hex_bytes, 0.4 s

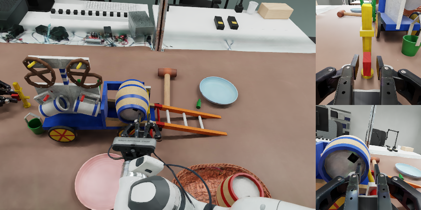R 14 580 448, 9 -3 100, 98 -17 -9, 26. L -524 692 597, 97 22 7, 7 0 -100, 30. Camera 745, 8 75 66, 99 -10 0

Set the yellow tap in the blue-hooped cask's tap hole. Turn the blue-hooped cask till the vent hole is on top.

7FB7FE808800800800B11800800800800800800A76
